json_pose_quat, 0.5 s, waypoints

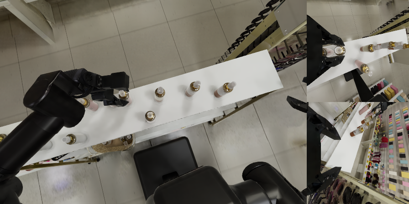R 261 -552 122, 71 39 -58, 47 -88 -2, 103. L 420 99 101, -11 -39 -91, -96 29 -1, 41. Camera 242 31 794, 17 -5 -98, -29 -96 0
{"right": {"position": [0.261, -0.552, 0.122], "rotation": [0.118, -0.865, -0.211, -0.440], "gripper": 0.103}, "left": {"position": [0.420, 0.099, 0.101], "rotation": [0.165, 0.583, -0.785, 0.126], "gripper": 0.041}}

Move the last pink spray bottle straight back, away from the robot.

{"left": {"position": [0.420, 0.099, 0.096], "rotation": [0.166, 0.581, -0.787, 0.126], "gripper": 0.061}}
